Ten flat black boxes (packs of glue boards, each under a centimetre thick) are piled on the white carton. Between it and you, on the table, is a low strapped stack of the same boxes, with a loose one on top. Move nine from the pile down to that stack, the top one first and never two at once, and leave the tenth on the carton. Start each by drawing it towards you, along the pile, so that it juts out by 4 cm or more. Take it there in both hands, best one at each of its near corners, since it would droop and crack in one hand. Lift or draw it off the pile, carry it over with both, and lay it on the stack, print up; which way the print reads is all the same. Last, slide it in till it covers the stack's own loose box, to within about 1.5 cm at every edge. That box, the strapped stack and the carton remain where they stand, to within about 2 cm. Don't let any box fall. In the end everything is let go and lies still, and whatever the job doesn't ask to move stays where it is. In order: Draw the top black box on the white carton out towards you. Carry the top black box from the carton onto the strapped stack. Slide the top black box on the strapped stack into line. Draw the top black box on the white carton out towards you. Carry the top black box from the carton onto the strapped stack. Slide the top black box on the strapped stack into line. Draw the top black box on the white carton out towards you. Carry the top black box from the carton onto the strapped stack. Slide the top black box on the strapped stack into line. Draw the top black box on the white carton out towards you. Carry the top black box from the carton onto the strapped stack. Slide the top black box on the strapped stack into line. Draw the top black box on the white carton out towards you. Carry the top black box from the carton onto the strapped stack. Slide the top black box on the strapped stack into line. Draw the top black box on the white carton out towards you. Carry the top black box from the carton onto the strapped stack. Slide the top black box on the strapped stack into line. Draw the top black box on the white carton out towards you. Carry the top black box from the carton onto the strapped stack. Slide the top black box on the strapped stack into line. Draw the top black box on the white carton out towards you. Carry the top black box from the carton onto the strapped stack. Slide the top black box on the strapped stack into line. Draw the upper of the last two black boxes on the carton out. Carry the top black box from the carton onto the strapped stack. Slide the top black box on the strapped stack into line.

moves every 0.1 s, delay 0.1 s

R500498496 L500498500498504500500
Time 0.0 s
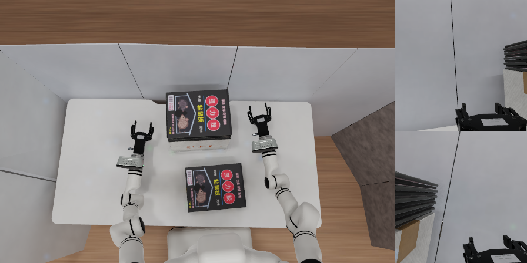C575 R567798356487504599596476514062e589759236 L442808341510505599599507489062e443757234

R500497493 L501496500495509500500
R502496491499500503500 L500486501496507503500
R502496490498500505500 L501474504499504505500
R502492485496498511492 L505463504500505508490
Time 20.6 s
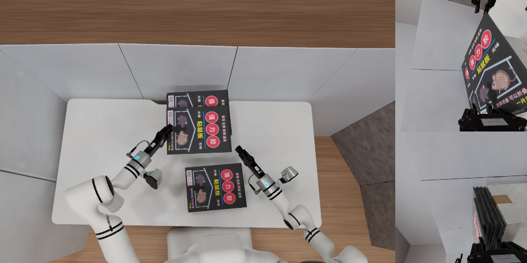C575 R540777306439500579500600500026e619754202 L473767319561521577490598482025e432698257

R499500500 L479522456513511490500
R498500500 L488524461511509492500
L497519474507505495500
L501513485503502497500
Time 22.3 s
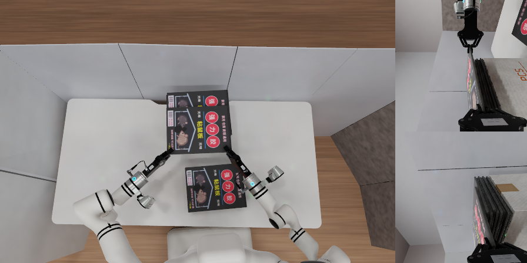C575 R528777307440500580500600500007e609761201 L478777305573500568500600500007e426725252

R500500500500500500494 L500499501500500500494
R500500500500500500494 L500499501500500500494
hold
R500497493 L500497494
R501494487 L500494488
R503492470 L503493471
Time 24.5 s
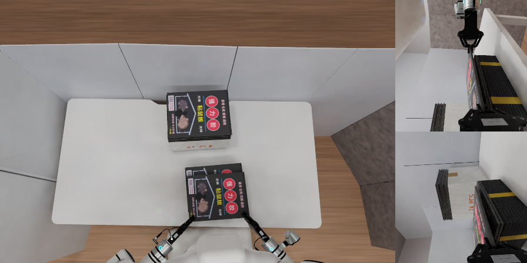C575 R547816245436504577501600495007e603760182 L498816241571503570501600495007e436765203

R500502501
hold
hold
hold
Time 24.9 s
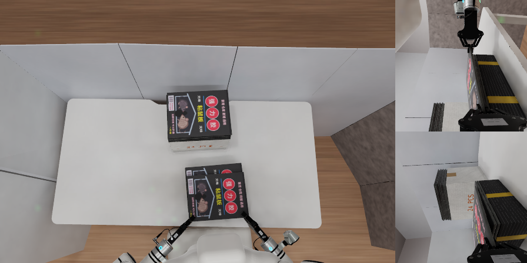C575 R547817245436504577501600495007e600762183 L498817242571503571500600495007e438765201

R501502501497501500520 L500502500497500500520
R501505501495501500520 L500505500495500500520
R502507499495500499515 L500507500495501500515
R502508499495500499500 L499508501496501500500
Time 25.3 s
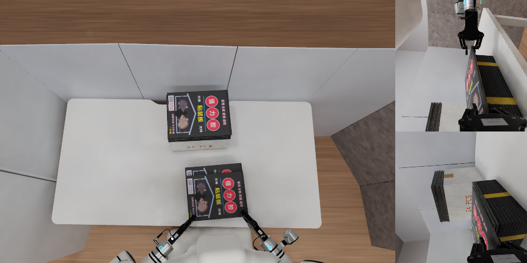C575 R547818246437507577500600491025e602761182 L498818241571506571501600491024e437765202

R499504484497500500500 L502504487
R496501470 L505500472
R497501472 L506499472
R500501481 L503500481
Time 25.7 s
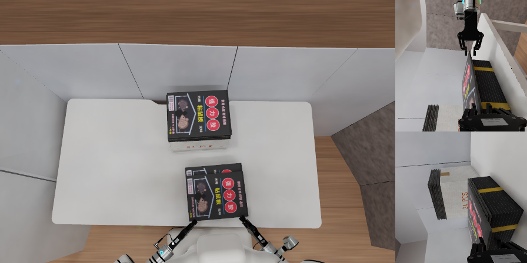C575 R546819238437509577500599488025e601760179 L500819234571508570501599488025e437765198

R501501490500500499475 L500501490499500500474
R499501494500500499475 L501501494499500500474
R499501506499500500487 L500500507500500500487
R498501516 L499500516
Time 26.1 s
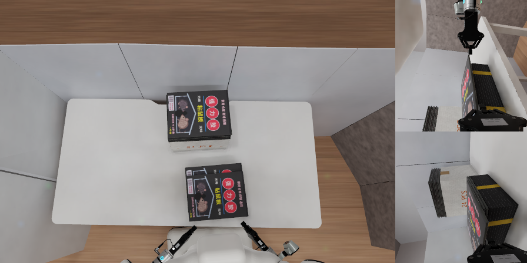C575 R546819236437510577501599488000e600760178 L500819232571508570501599488000e438765196

R500500525e506499504 L497501526
R500500529e506500506 L497501530
R501501524 L497501525
R500501516 L498501518
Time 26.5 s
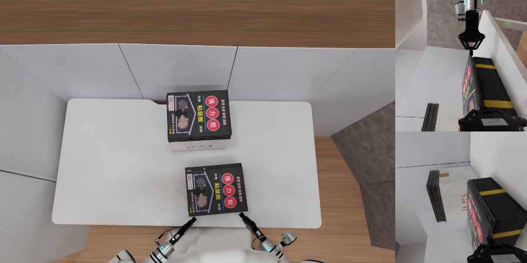C575 R545819246437510577500599488000e602760179 L499819241571507570502599488000e436765203

R501501507 L499501508e494497503
R501500502 L499501503e495498499
R502501500 L499502500
R502502499
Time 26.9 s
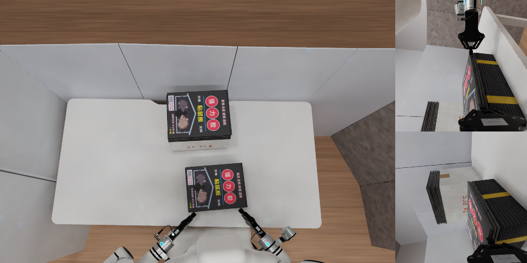C575 R545819249437510577500599488000e603760181 L499819245571507570501599488000e435764206

R502502499
R501501500
R501501500
hold
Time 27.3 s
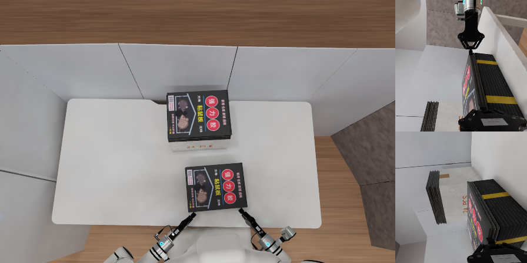C575 R545819249437510577501599488000e603760181 L499819245571508570501599488000e435764206

hold
hold
hold
R500493498 L499493497
R500486495 L499486495
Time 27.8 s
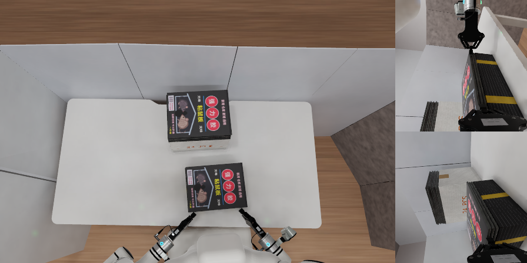C575 R545819249437510577501599487000e604759180 L499819244571508570501599488000e434764207

R502482496 L499474503
R502481499 L498466511
R503477506500500499514 L497458528500500499514
R504473511500500499507 L497453541500500499506
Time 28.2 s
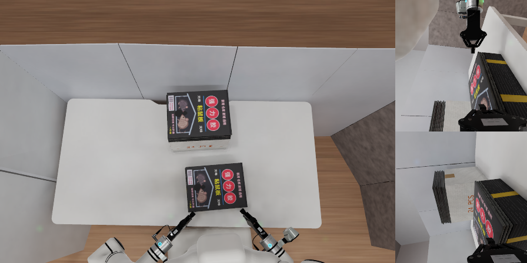C575 R545811249437510577500599487001e610754176 L498808247571508570501599488001e427758216

R504472517501500500510 L498455550500501500507
R502475519500500500505 L499459553
R500477522500500500514 L500462555499498502510
R500478524501500500510 L501465556497496504508
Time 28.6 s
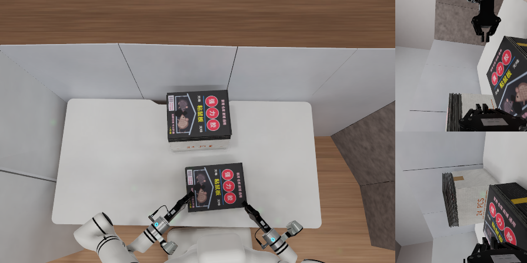C575 R546799257437510577500599488016e617747175 L497789270569510571500599486012e421739238

R500480526502500500510 L502468558494495505508
R499481526502500500505 L502470560493494506505
R498482527503500500500 L503473561492493507500
R498483528 L503476561492493508500
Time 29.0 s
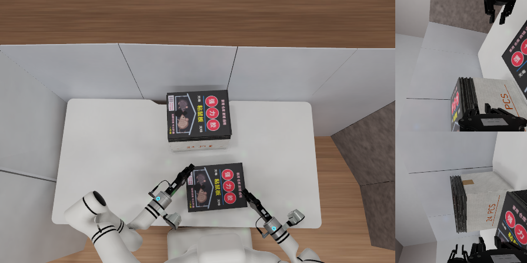C575 R546792267438508578500600490026e620746178 L497779291562522575495597476019e422718251

R497484529502500500500e507502518 L504479562491493508500
R497484529503500500500 L505481563491492508500
R496486529503500500500 L506483564491492509500e541440507
R497487530503500500500 L507487564491492509500e545449503
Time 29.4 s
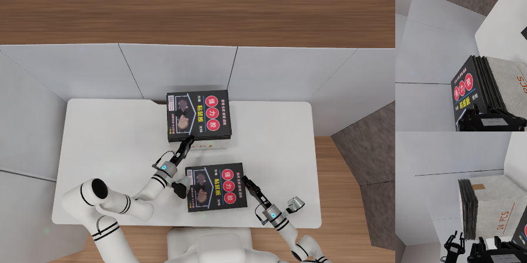C575 R546786279438505578500600493026e622747184 L497773317549540577488591460020e433693257

R495488531503500500500 L508489565492492509500
R495489531503500500500 L508494564491492508500
R494491531 L509499563491493507500
R495492532502500500500 L509501563492494507500e555509507
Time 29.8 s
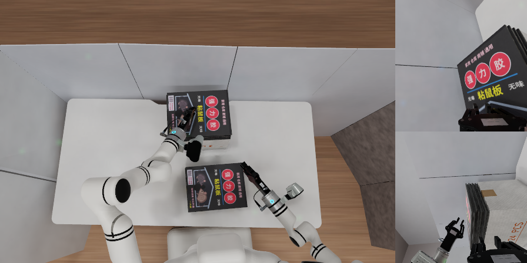C575 R544781294438502579500600497026e621750193 L499770349531558576483582445020e453681259

R495493529 L509504555494495506500e546524509
R495496526502500500500 L509505549496498507500
R496498518 L506507533497499505500
R497500512 L502507519497499502500
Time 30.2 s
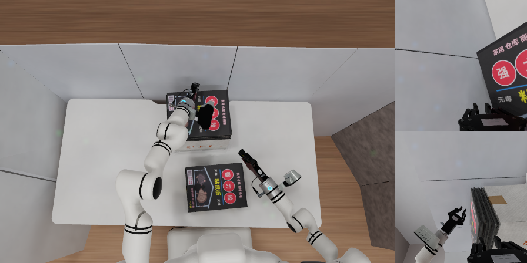C575 R543779304439500579500600500026e620752201 L502771369523564573482577439020e467690262

R498501505 L501506507
R499501501 L500503501
L500502499
hold
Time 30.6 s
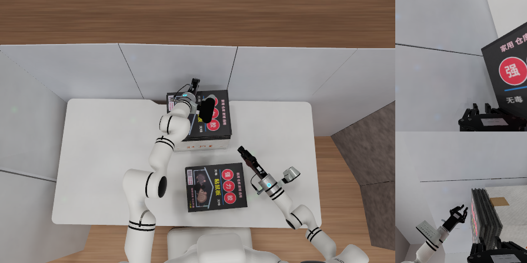C575 R543779305439500579500600500026e620753203 L502772371522566572481575437020e469696264

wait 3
L500506499
L500511498
L500511497
L500507497
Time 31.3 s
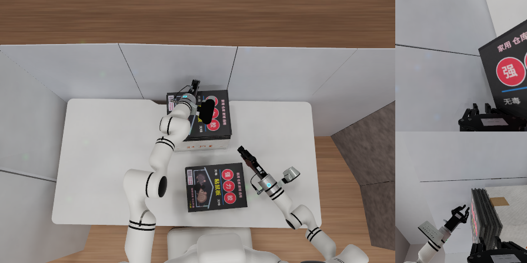C575 R543779305439500579500600500026e620753203 L502776370522566572481575437020e469696264

L500502492
L500500486
L501498478e500473495
L502498472
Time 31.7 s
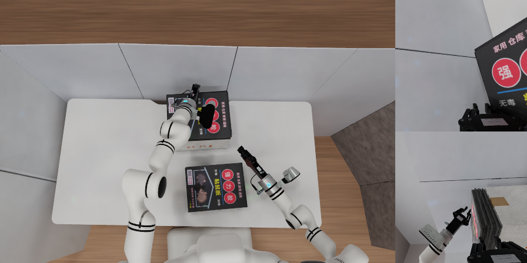C575 R543779305439500579500600500026e620753203 L502776365522566572483575437020e470691262

L502499470
L502498471
L500490476
L499483481e512476486
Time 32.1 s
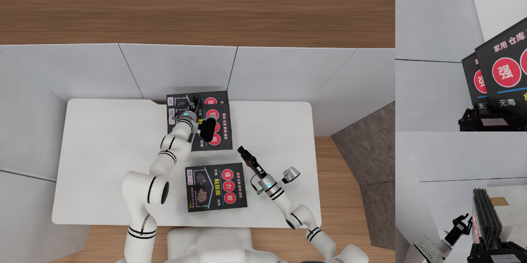C575 R543779305439500579500600500026e620753203 L503776352522567571481575436020e472680258

R499500500 L489481483502500499506e505476487
R499499501 L482485479503504503506
R499499501 L470490471506505497500
R498498501 L465489466512509493500
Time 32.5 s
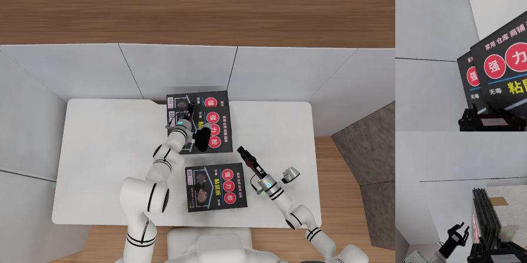C575 R542780305439501579500600499026e619753203 L497770343527562574480578441025e468674256

R498498501 L458496461515510491500
R498498501 L460498461517513489500
R498498501 L460503459517514487500
R498498501 L459506458518514487500
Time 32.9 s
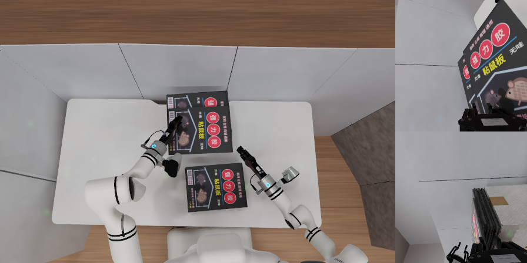C575 R542780305439501579500600499026e619753203 L483768329546541579483591463025e449682258

R498497501 L463512455518514488500
R497497501 L467517452517514488500
R498498501 L479523455513512490500
R498498501 L489525460510509493500
